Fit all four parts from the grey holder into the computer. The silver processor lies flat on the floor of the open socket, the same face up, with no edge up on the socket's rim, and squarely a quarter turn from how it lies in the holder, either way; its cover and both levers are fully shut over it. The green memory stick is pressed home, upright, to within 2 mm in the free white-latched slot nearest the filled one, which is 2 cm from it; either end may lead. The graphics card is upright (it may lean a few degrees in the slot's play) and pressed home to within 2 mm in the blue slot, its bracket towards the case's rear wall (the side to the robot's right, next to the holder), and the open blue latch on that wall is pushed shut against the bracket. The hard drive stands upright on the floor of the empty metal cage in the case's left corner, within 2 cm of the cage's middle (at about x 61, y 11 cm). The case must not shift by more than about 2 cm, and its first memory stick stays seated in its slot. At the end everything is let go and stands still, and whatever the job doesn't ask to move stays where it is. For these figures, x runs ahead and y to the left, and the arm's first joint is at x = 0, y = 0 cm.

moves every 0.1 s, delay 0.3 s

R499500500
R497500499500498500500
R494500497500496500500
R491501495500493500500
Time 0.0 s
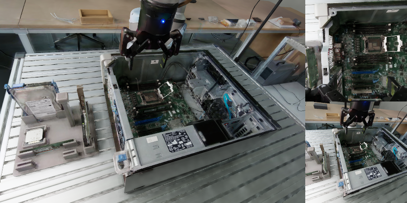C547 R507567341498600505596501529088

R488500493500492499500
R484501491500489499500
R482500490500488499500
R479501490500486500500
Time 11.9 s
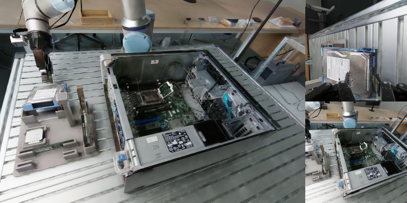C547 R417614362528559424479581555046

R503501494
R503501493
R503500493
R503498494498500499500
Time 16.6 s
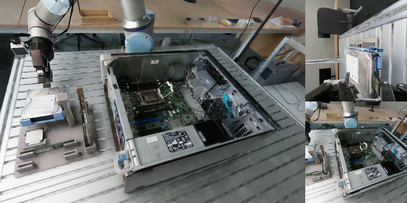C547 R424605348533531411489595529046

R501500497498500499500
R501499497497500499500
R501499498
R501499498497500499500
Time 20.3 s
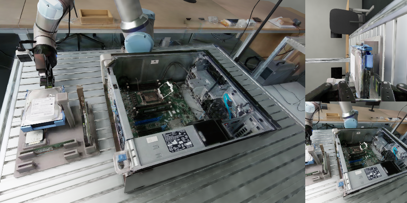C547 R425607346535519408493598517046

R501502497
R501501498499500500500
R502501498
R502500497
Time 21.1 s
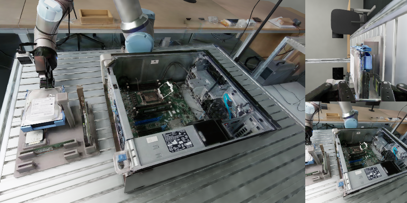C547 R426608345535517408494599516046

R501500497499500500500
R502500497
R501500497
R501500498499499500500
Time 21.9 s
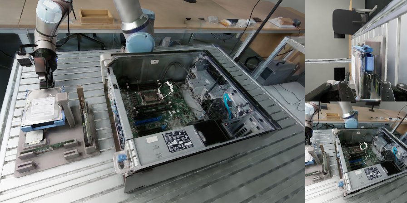C547 R426608343535514407495599514046

R501498497498500500500
R501499498498500500500
hold
hold
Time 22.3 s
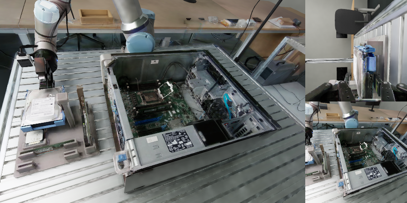C547 R427607342535512407496599511046

hold
hold
R499500499
R499500499
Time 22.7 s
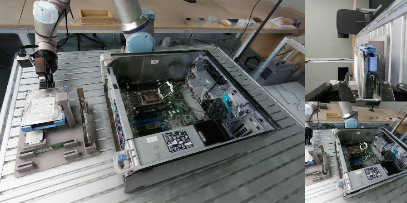C547 R427607342535511407496599510046

R499500499
R500500499500500500460
R500500499500500500460
R499500500500500500460
R499500500500500500473
R499500500500500500475
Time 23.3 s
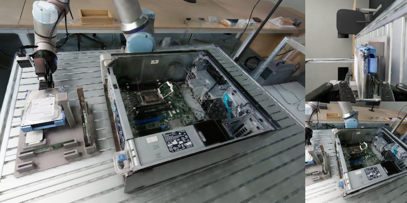C547 R427607341535511407496599510044

R500500500500500500475
R500500500500500500475
hold
hold
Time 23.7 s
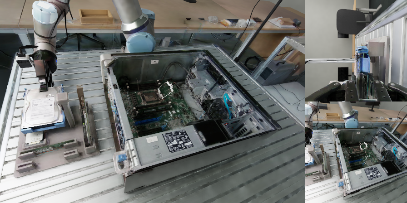C547 R426607341535511407496599510025

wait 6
R499491501502500500490
R498482501504500501490
R496474502509500503490
R496473502512500505490
R496471501516500506490
R496470500518500507490
R496469500520500507490
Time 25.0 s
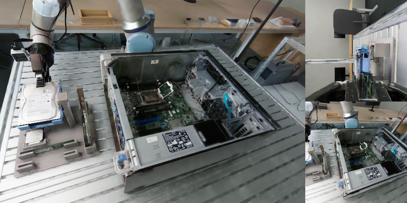C547 R426602342535515408495599515025

R496469500520500507490
R497468499520500507490
R498467498519500508490
R501466496519500508490
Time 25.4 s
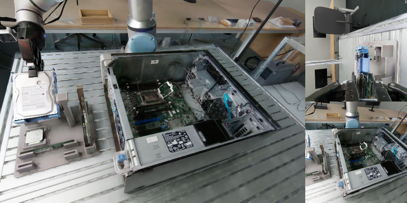C547 R424590342533542415486591539025

R502465495519500508490
R502465494520500508490
R502465495520500508490
R505466494520500507490
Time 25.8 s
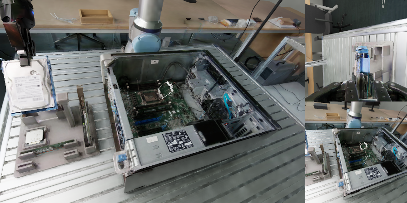C547 R424578341528564428478577560025

R506465493520500507490
R511464489519500507490
R514462487519500508490
R520461484519501508490
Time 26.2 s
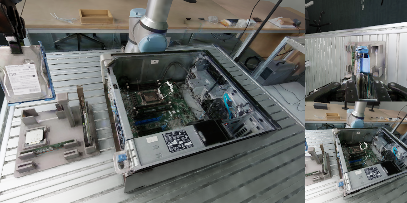C547 R425566339521583448471556577025

R521460483520501508490
R523461481520501507490
R523461481519500507490
R523464482518500507490
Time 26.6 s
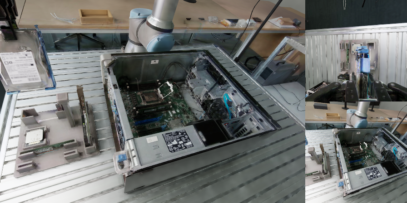C547 R430552335511595470467532589025

R521466484517500506490
R513480490511501504490
R505491496504501502490
hold
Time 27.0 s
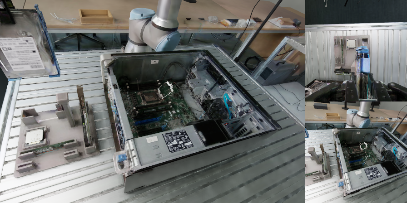C547 R439538328503600494466507594025

hold
hold
hold
R505500496
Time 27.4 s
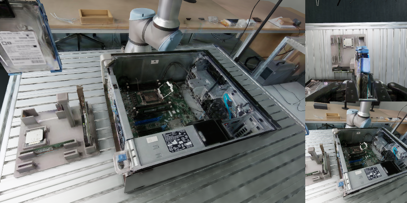C547 R441535326500600500466500594025

R519501486
R541503472
R564505460
R585507453
R605508452
R623509456
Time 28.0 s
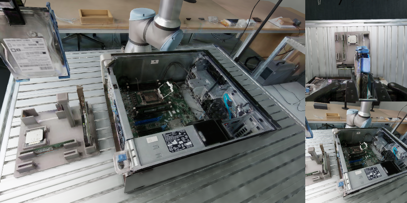C547 R451535320500600500466500594025

R637510465
R646511477
R649511491
R646511505
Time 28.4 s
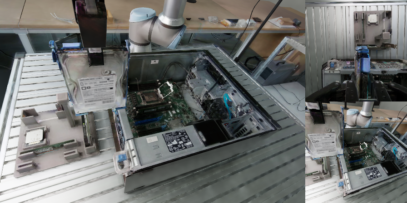C547 R490538304500600500466500594025

R636510516
R621510524
R601508528
R576507526
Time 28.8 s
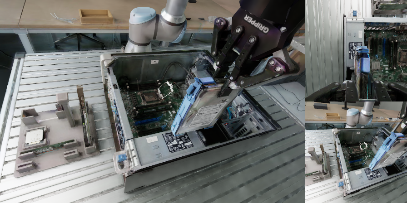C547 R544542303500600500466500594024

R547504517
R520502507
R505500501
hold
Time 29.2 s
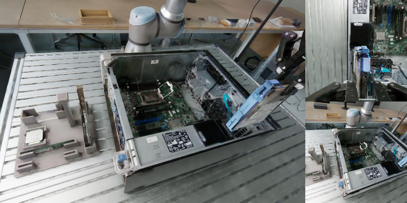C547 R578545313500600500466500594024

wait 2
R500503499
R500506500
R500508500
R500508500
R500506500
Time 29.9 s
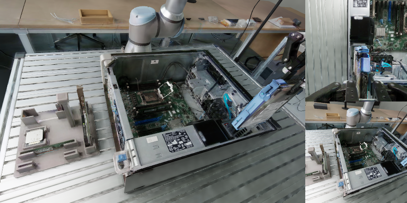C547 R581546314500600500466500594024

R500506500
R500506501
R500505500
R500505501
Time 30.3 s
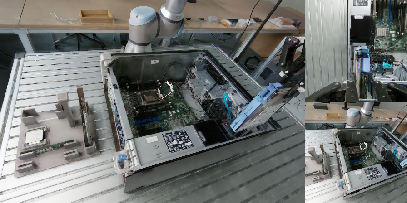C547 R582548313500600500466500594024

R500504500
R500505501
R500504500
R500504501
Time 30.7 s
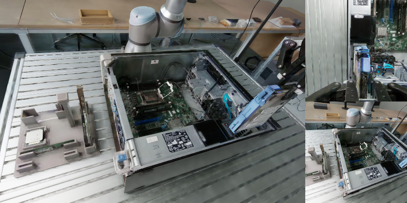C547 R581549313500600500466500594024

R500503500
R500504501
R500504500
R500504501
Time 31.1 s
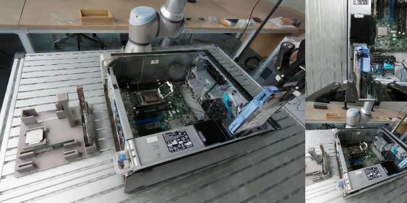C547 R581551313500600500466500594024

R500504501
R500505501
R500500500
R500500500
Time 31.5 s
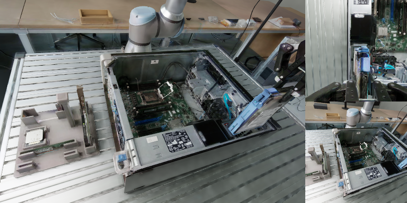C547 R581551313500600499466500594024

R500498500
hold
hold
hold
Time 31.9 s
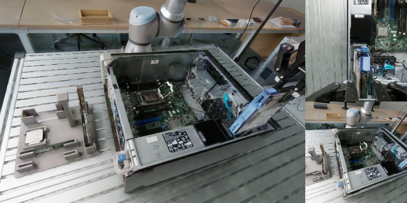C547 R581551313499600500466500594024

R499500500
R498500500
R497499501500500501490
R497499501
R497499501
R498498501500500501490
R497498501
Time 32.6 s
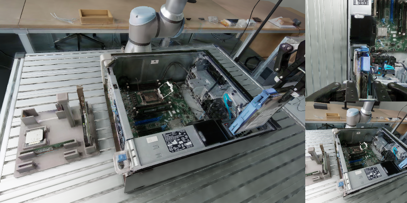C547 R581551313499600500466500594024

R497498501
R498499500
hold
hold
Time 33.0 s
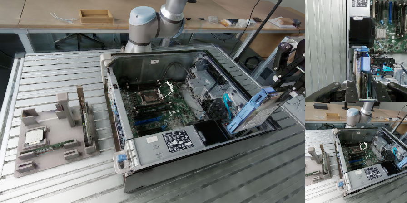C547 R580551313498600500466499594024

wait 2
R500500501500500501490
R501501501500500502490
R502502501
R503503501499500502490
R502503501
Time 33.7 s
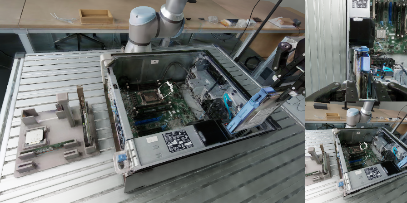C547 R579551313497600500466499594024

R502503501499500502490
R502502500
R503502500
R502503499500500501490
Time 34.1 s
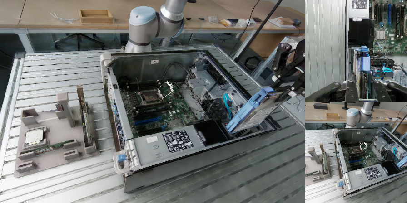C547 R580552314495600499466499594024

R502504500
R502504500
R502503500
R501504500
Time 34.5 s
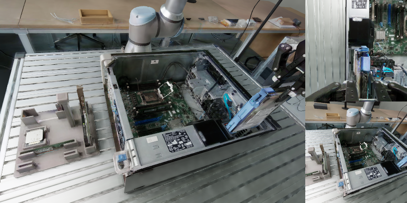C547 R580552314494600499466499594024

R501504500
R501504500
R501503499
R501504500
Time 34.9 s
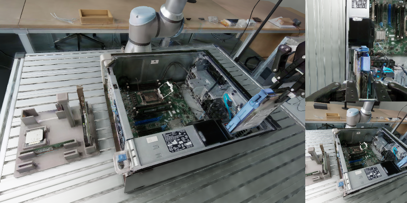C547 R581553314493600499466499594024

R501505500500500501490
R501505500
R502504500
R501503500
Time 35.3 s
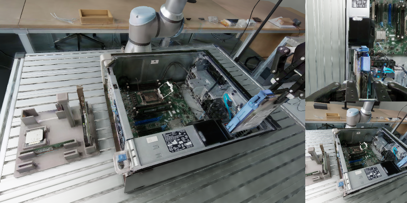C547 R581554314493600499466499594024

R501502500
R501502499
hold
hold
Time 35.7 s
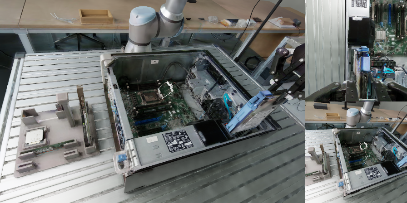C547 R581555314493600499466499594024

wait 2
R500504500
R500508500
R500511500
R500511500
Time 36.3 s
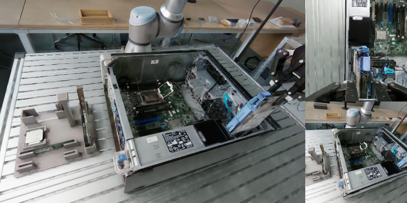C547 R581555314493600499466499594024

R500512501
R500513501
R501511501
R500510500
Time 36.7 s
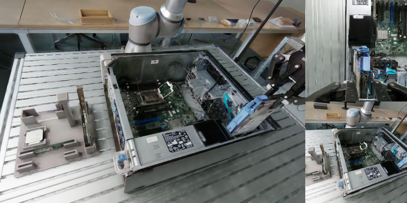C547 R581558314493600499466499594024

R500511500
R500512500
R500512501
R499512501
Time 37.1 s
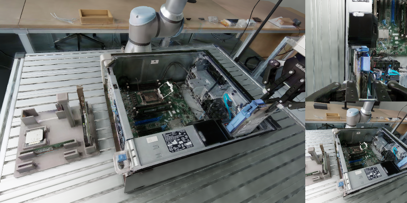C547 R581562314493600499466499594024

R499512501
R500512500
R500512500
R500513500
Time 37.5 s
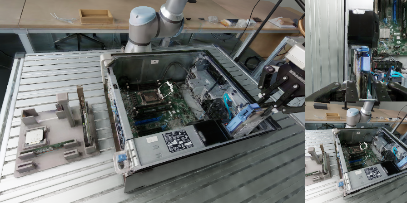C547 R581566314493600499466499594024

R499511501
R499511501
R499511501
R500512500
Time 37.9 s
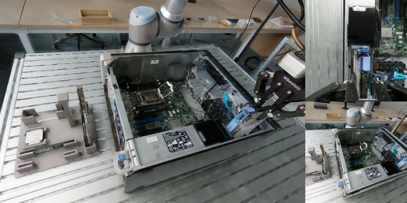C547 R581570314493600499466499594024

R500512500
R499512501
R499512501
R499512501
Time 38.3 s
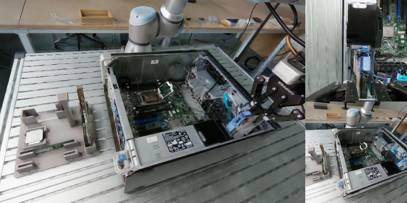C547 R581573314493600499466499594024

R500512500
R500511501
R500510500
R499507501
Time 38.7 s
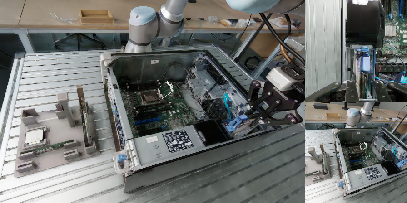C547 R581578314493600499466499594024

R499507501
R499506501
R500507500
R500507500
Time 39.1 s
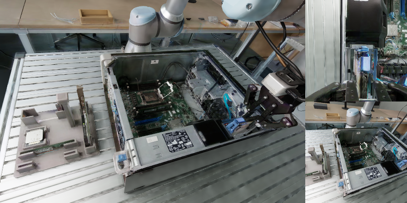C547 R581581314493600499466499594024

R500507501
R499506501
R499505501
R500505501
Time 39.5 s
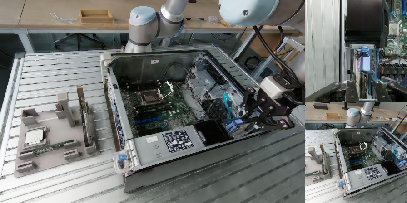C547 R581583313493600499466499594024

R500505501
R500505501
R499504501
R499504501
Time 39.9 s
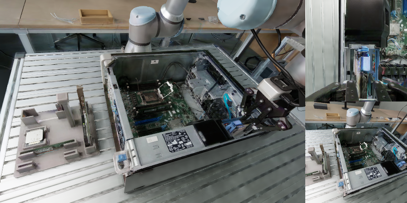C547 R581584313493600499466499594024

R500504501
R500504500
R500504500
R499504501
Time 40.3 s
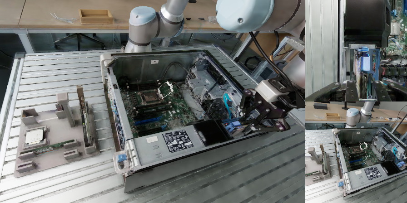C547 R581585314493600499466499594024

R499504501
R499504501
R500503500
R500503501
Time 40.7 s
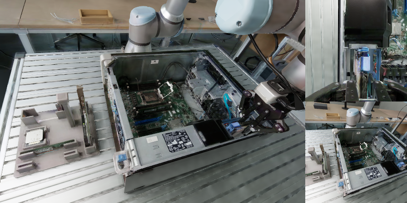C547 R581586313492600499466499594024

R500502501
R499502501
R499502501
R499502501
